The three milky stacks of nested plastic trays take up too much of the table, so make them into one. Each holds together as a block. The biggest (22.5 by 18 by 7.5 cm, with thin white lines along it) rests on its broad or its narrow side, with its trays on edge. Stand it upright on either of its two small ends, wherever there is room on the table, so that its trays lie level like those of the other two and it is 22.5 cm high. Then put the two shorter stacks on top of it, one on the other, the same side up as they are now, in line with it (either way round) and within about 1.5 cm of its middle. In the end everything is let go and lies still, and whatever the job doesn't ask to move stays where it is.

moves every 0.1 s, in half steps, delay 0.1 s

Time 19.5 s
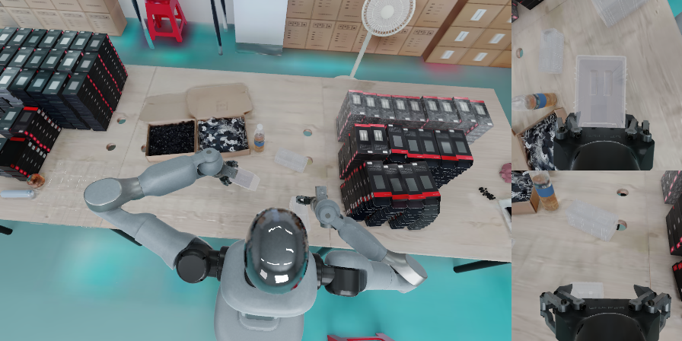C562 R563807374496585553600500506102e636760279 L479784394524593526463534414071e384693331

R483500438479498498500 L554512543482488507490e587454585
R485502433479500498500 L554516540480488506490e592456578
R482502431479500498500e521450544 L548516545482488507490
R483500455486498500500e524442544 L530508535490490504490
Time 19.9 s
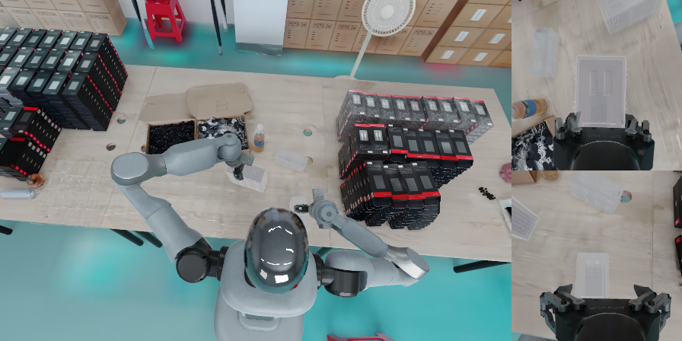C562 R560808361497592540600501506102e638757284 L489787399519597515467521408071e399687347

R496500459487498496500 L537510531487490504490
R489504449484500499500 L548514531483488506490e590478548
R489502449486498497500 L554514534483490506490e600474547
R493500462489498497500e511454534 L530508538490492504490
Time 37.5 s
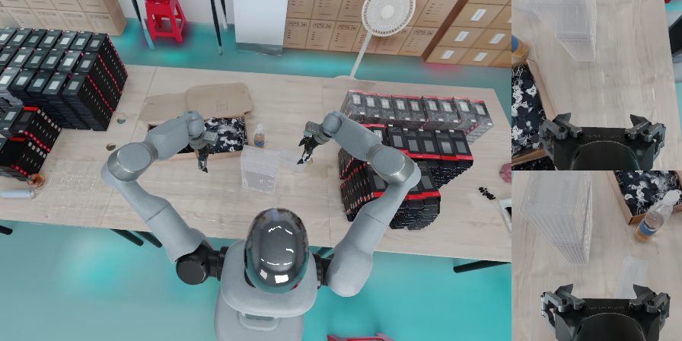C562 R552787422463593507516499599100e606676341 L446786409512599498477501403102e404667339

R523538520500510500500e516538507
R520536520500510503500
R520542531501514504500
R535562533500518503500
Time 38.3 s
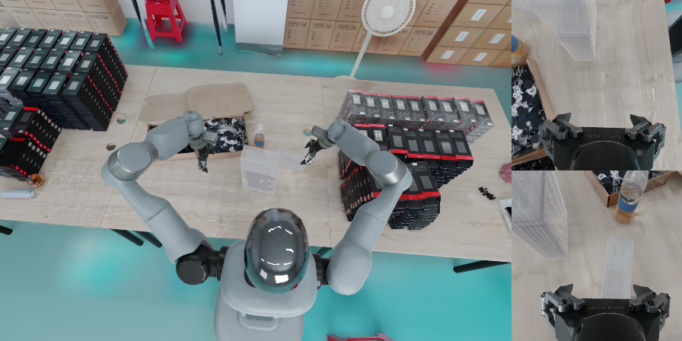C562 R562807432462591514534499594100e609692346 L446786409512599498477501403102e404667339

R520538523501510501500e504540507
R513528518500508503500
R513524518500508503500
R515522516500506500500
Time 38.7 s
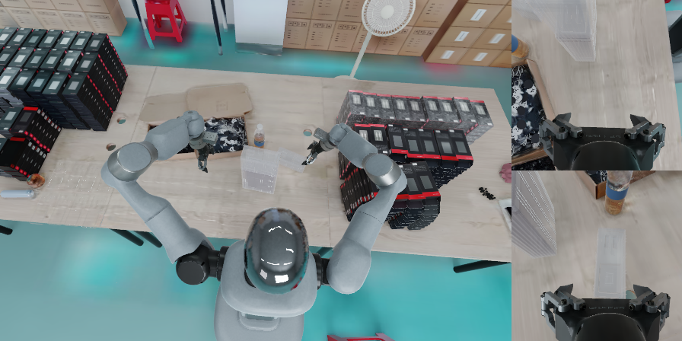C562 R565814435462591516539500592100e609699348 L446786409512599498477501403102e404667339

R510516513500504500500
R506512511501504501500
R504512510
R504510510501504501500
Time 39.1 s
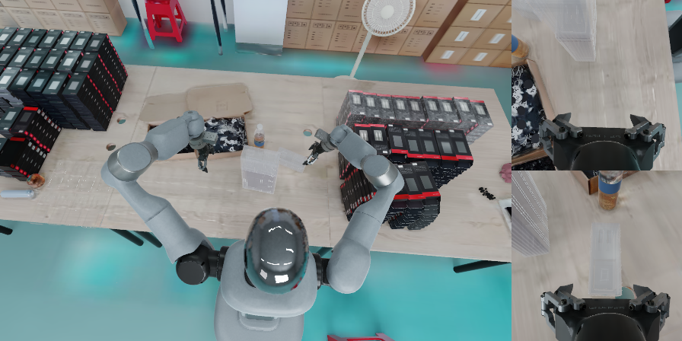C562 R567817437462591518541500591100e608702349 L446786409512599498477501403102e404667339

R507510510
R504510510499504501500
R501506507
R499500504
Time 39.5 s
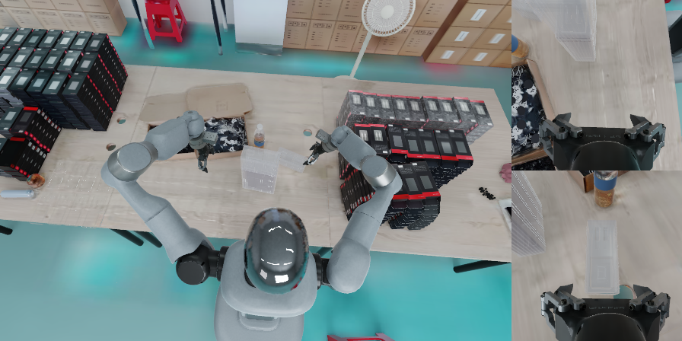C562 R569820439462591518543500590100e608704349 L446786409512599498477501403102e404667339

R497498503
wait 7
R493518504
R483536508
R476554510
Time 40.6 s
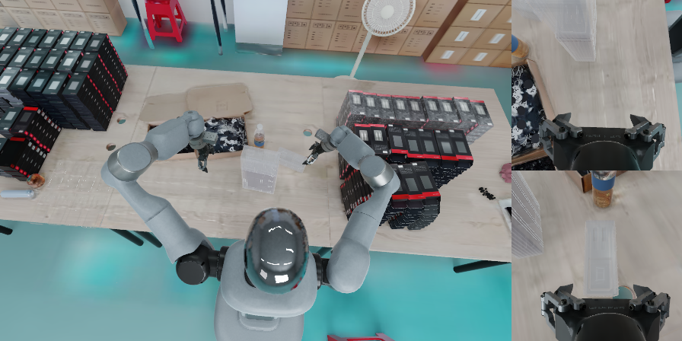C562 R568822440462591518544500590100e607706350 L446786409512599498477501403102e404667339

R476556513
R486538508
R489532508
R489530511
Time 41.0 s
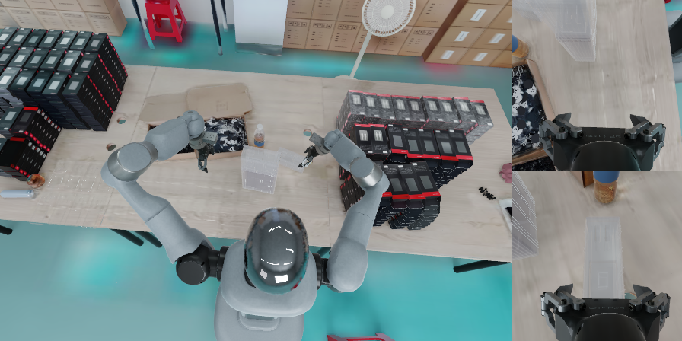C562 R563831441462591518544501590100e602714353 L446786409512599498477501403102e404667339

R486534508
R491520506
R494514506e499522499
R494514506e500522497
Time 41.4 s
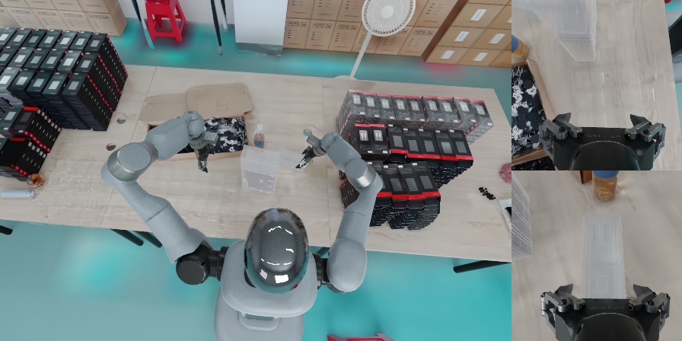C562 R561836443462591518543500590100e599719354 L446786409512599498477501403102e404667339

R494516503
R497516503
R496514504
R494514503
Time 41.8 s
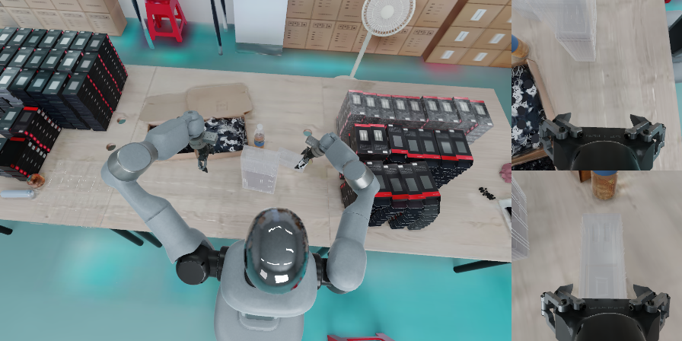C562 R560839443462591518544500590100e598723354 L446786409512599498477501403102e404667339

R496514504
R497508503
hold
hold
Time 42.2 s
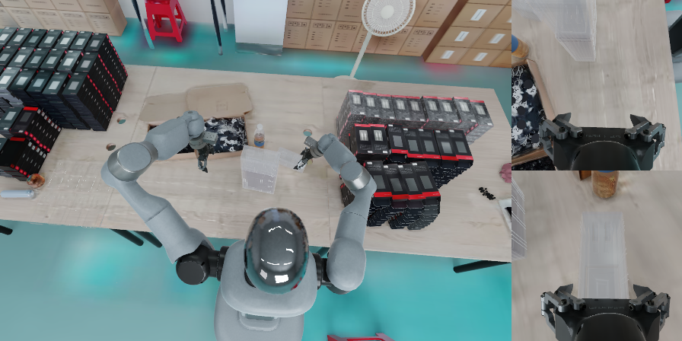C562 R559841444462591518544500590100e596724355 L446786409512599498477501403102e404667339

hold
hold
R500500500501500499460
R500500500501500499460
R501498499500498500460
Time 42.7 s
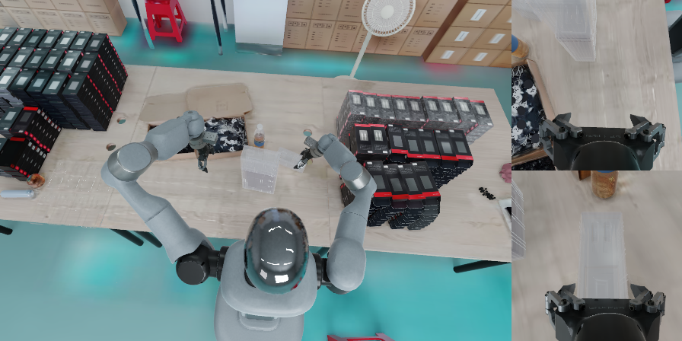C562 R559841444462591519544500590083e596724355 L446786409512599498477501403102e404667339

R503498500500500500460
R504498501500500500460
R503500500500500500460
hold
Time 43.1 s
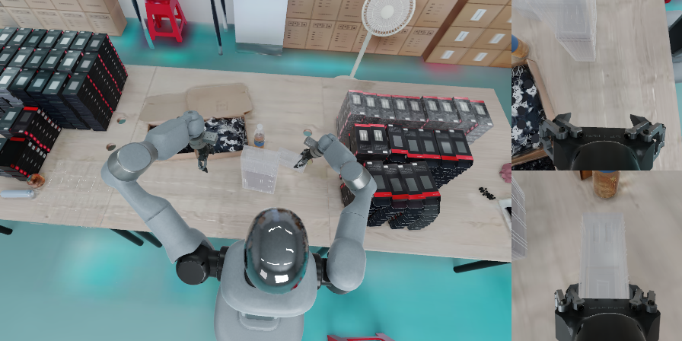C562 R559841443462591518543500590074e596724355 L446786409512599498477501403102e404667339

hold
R501470501
R501440501
R492404497501498501490
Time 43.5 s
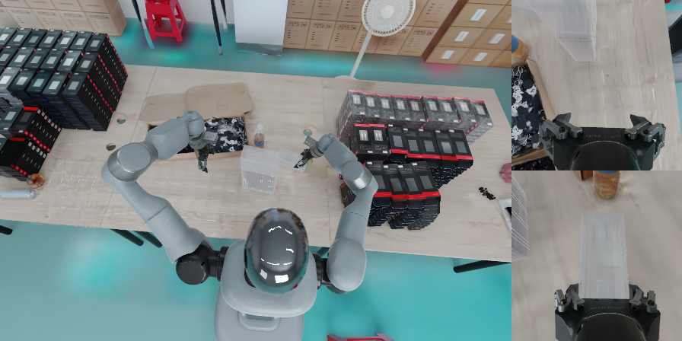C562 R559838443462591518543500590074e598721354 L446786409512599498477501403102e404667339

R480388489501496501490
R472382480500494500490
R468382479500492500490e538430473
R468384476501492501490e537438472
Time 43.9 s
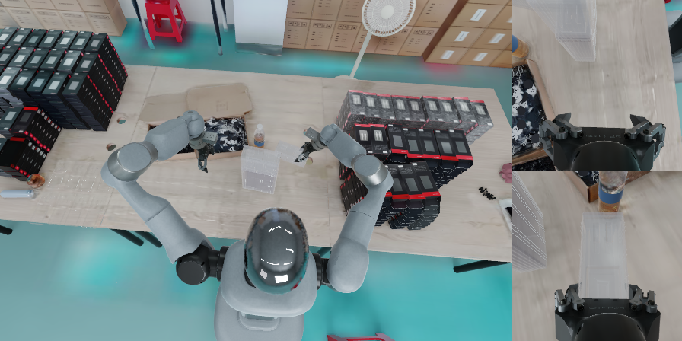C562 R556818441462591517541500591074e604706352 L446786409512599498477501403102e404667339

R463382477501494504490
R466382477501492501490
R468382479501492501490
R468382479501494501490
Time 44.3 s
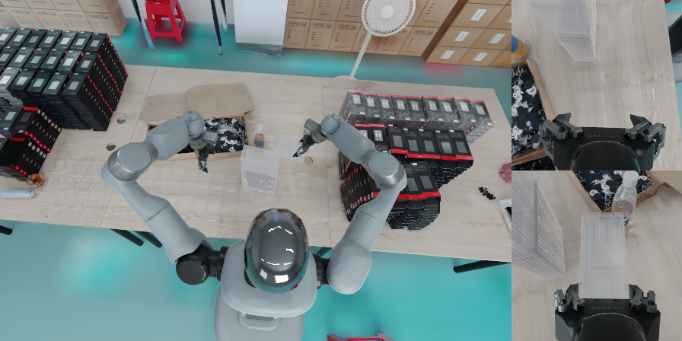C562 R550796436461591515537500593074e609693347 L446786409512599498477501403102e404667339

R468384479501494501490
R468382479501494501490
R470382479503494500490
R470382479503494500490
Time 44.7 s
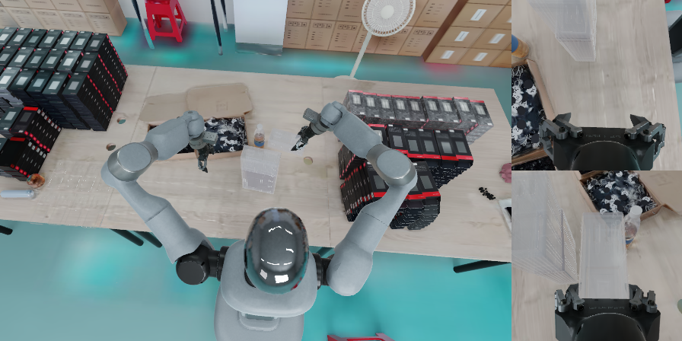C562 R545774431460591514533500594074e609681342 L446786409512599498477501403102e404667339

R470384479500492500490
R462390473500492500490
R455394472503494500490
R446428460503494500490
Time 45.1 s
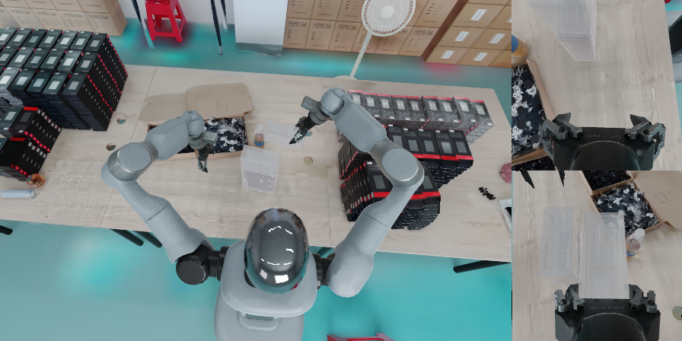C562 R539752426460591512529501596074e607671337 L446786409512599498477501403102e404667339

R441460454503494500490e477450477
R438480449500492500490e472450480
R469490469
R468502470
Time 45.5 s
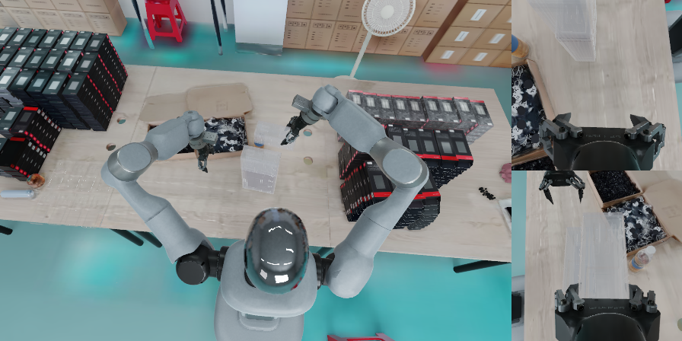C562 R528744418458590511525500597074e603662333 L446786409512599498477501403102e404667339

R459508464500498500490e479470487
R448506453e470464484
R465506467
R479516476500498497490
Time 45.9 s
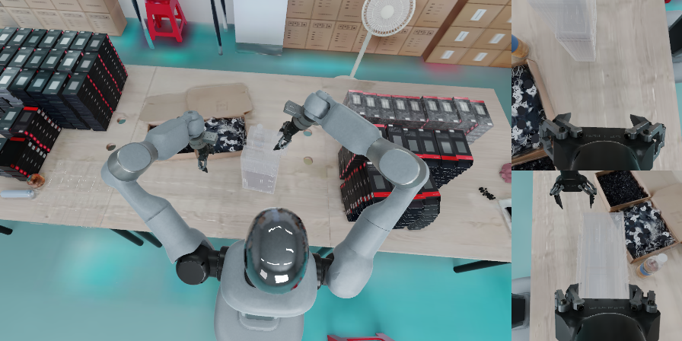C562 R520745412458590511524500597074e599657331 L446786409512599498477501403102e404667339

R483522483e477482497
R486520486e473480496
R494518491
R496514493
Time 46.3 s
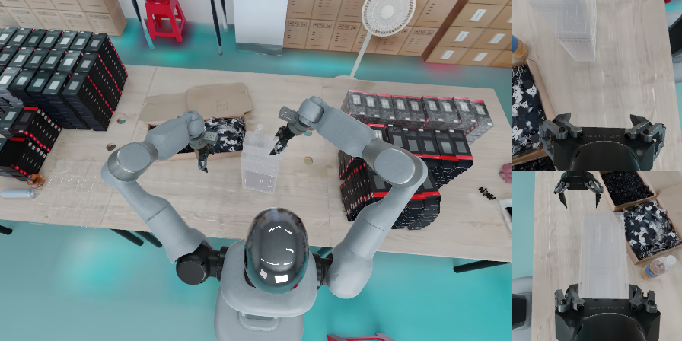C562 R516749409459590510523500597074e596655331 L446786409512599498477501403102e404667339

R492512491
R492514491499498501490e479486498
R492514491e475484497
R500512494
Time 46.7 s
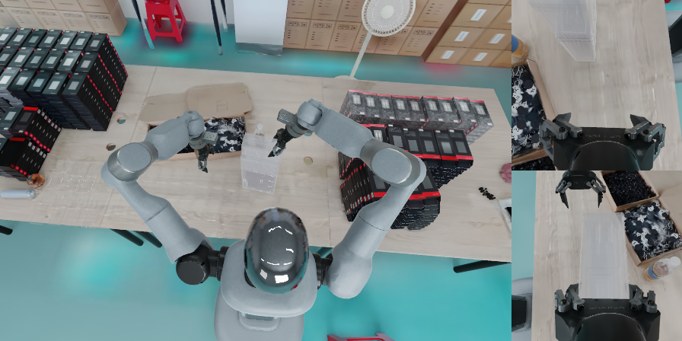C562 R515751408458590510523500597074e594654331 L446786409512599498477501403102e404667339

R499504496
hold
hold
hold
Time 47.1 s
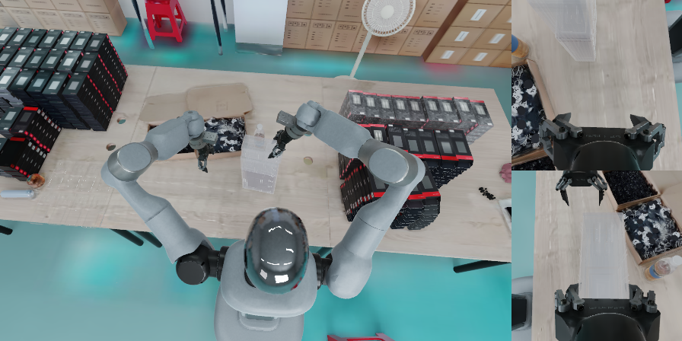C562 R514752407458590510523500597074e593653331 L446786409512599498477501403102e404667339

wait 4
R499506499
R496510499
R494512497
R494516497
R494516497e487498504
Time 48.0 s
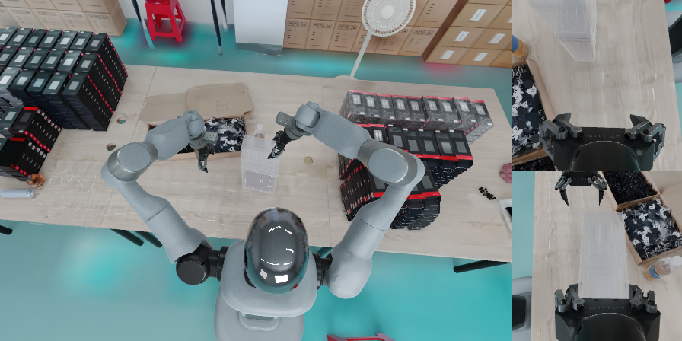C562 R514754407459590510523500597074e592653331 L446786409512599498477501403102e404667339

R496514496e489496503
R500514497
R500514500
R500514500
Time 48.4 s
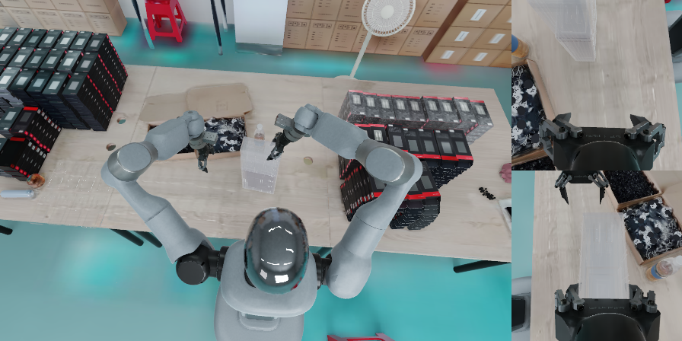C562 R513756407458590510523500597074e591653331 L446786409512599498477501403102e404667339

R501512499
R500506500
hold
hold
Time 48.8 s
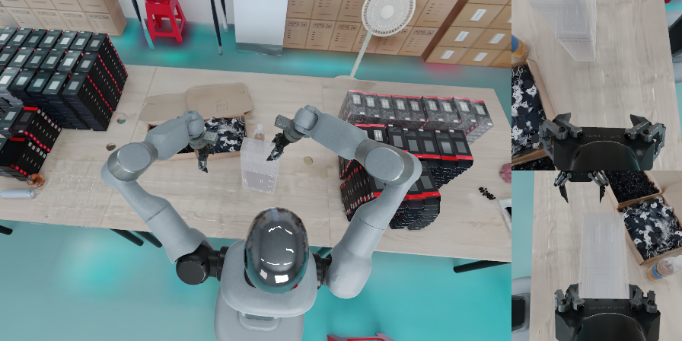C562 R513758407458590510523500597074e591653332 L446786409512599498477501403102e404667339

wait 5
R500502497500498500528
R500502497500500500528
R501502499499500499525
R501500499499500499510
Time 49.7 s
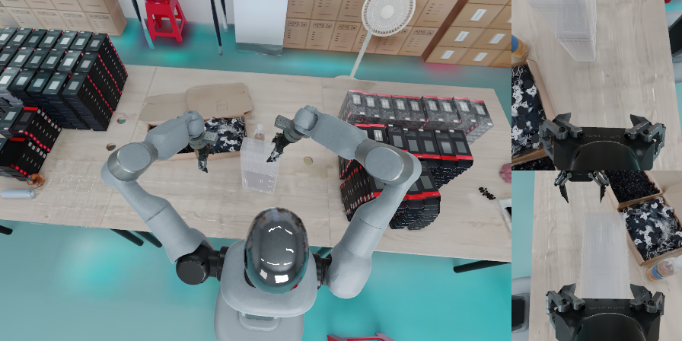C562 R513758407458590510522500597095e591653332 L446786409512599498477501403102e404667339

hold
hold
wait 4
R510480499
R518460496
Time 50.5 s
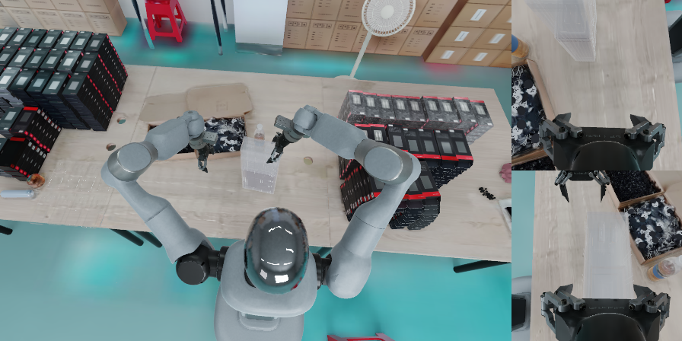C562 R513758406459591509522501598100e591653332 L446786409512599498477501403102e404667339

R527430499
R530414499
R528404500
R525404500
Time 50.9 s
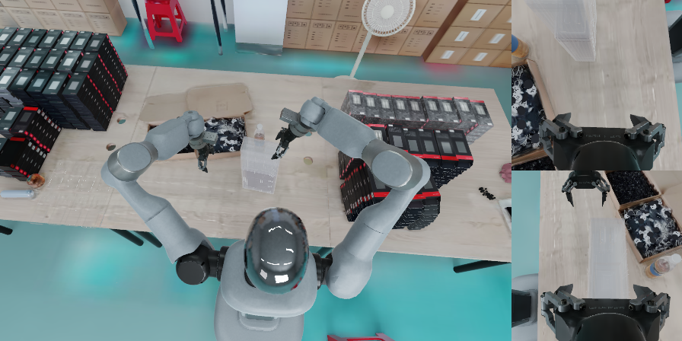C562 R518745405459591508522501598100e593649326 L446786409512599498477501403102e404667339

R523410500
R520418503
R513452504
R506482506
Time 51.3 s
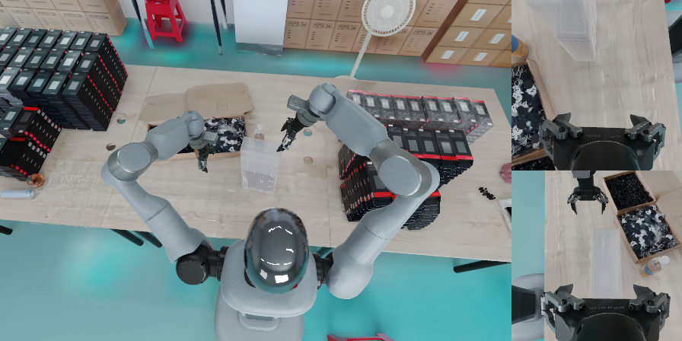C562 R522729404459591509522501598100e593644320 L446786409512599498477501403102e404667339

hold
hold
hold
hold
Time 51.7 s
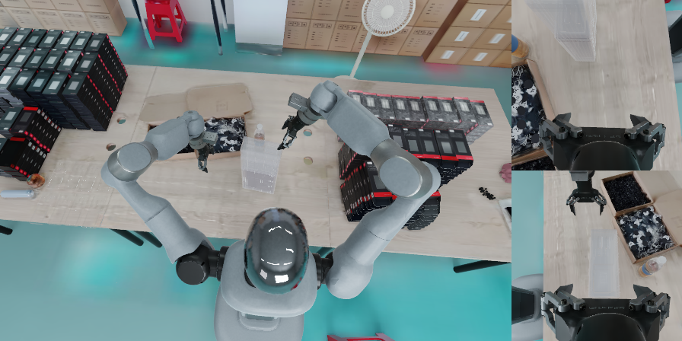C562 R522728405459591509522500597100e593644319 L446786409512599498477501403102e404667339

hold
hold
hold
hold
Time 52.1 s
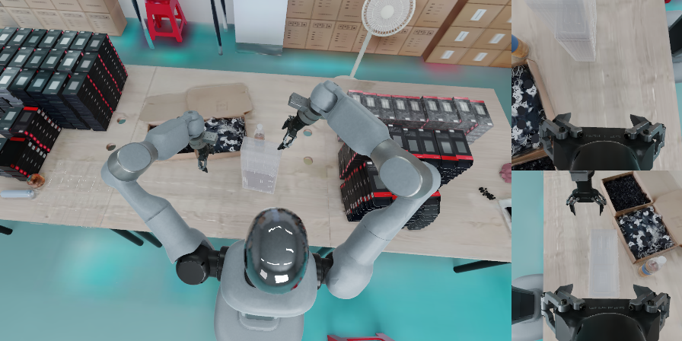C562 R522728405459591509522500597100e593644319 L446786409512599498477501403102e404667339

hold
hold
hold
hold
